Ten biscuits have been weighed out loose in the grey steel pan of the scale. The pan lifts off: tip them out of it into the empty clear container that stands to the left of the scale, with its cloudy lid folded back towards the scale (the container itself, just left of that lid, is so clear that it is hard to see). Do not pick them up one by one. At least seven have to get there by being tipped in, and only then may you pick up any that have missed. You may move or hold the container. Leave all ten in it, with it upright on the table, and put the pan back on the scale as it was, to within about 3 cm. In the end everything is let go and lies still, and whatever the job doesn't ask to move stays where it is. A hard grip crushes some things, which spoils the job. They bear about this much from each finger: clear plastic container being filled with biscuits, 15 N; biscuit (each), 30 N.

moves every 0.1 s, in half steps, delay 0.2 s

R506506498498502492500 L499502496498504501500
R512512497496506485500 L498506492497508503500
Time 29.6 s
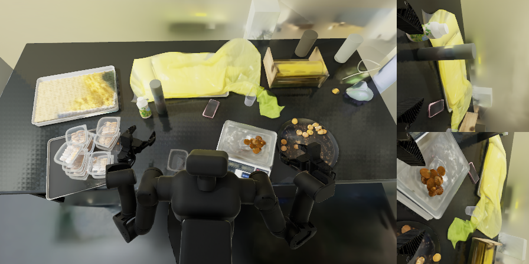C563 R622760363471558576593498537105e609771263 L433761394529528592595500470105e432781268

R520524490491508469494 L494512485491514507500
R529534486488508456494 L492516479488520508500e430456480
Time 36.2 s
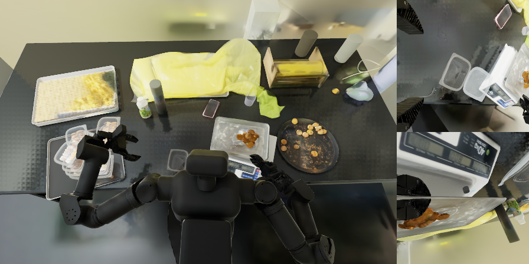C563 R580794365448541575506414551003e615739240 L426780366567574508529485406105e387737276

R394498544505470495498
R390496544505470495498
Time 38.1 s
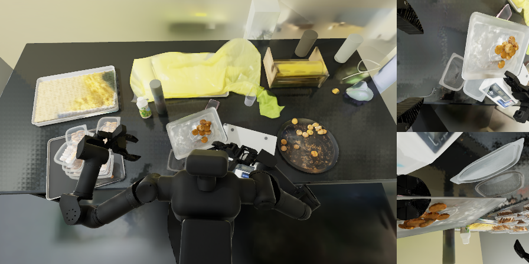C563 R527799385424541549472410532003e628762287 L426780366567574508529485406105e387737276

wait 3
R500498500501500498498
R499496498505500496498
R499494496505500496498
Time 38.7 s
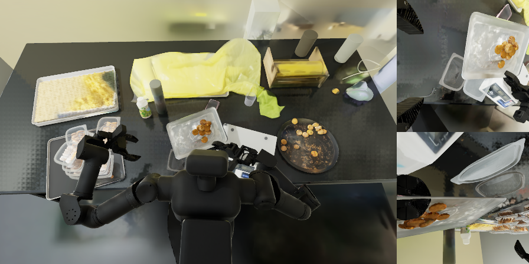C563 R528799385424542550471410532003e628762287 L426780366567574508529485406105e387737276

R499494498503500497498
R502496499503500497498
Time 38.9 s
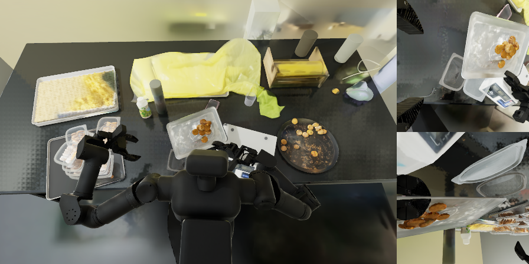C563 R527799385424542550470409530003e628762287 L426780366567574508529485406105e387737276

R502496499503500497498
R501496498503500497498
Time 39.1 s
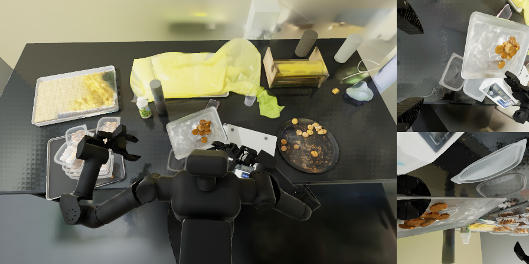C563 R527798385425542551470409529003e628762286 L426780366567574508529485406105e387737276

R499496498503500497498
R499498498503500497498
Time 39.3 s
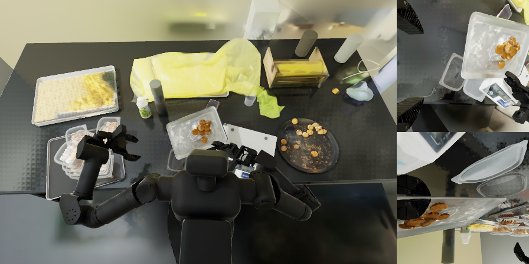C563 R527798385425542551469409528003e628762286 L426780366567574508529485406105e387737276

R499498498503500497498
R499496496504500499498
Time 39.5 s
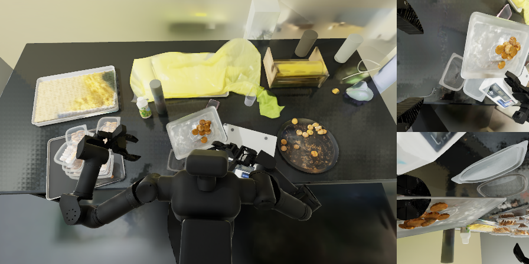C563 R527798385425542552468409527003e628762286 L426780366567574508529485406105e387737276

R499496496
R499496498503500497498
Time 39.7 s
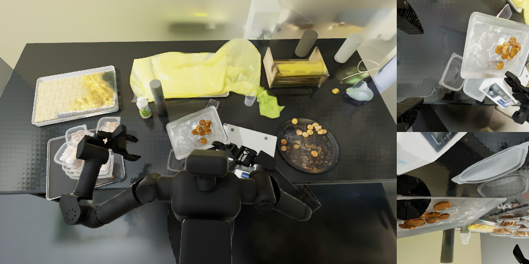C563 R527798385426542552467409526003e628762286 L426780366567574508529485406105e387737276

R500496500505500496498
R499496498505500496498
